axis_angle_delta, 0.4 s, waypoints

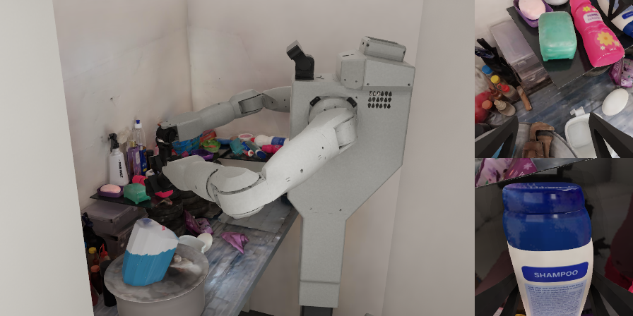R 678 -240 304, 9 -5 -99, 47 88 -1, 63. L 617 89 392, 51 -55 -66, -73 -69 0, 71. Base. Camera 156 1581 1077, 10 -93 -34, -99 -11 0

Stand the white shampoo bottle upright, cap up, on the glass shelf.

right position: -1.2 0.6 0.4; rotation: -0.23 0.83 0.51 1.8; gripper: 2.3
left position: 0.0 0.0 0.0; rotation: 0.33 -0.75 0.57 0.1; gripper: 7.2
base: 0.0 0.0 0.0
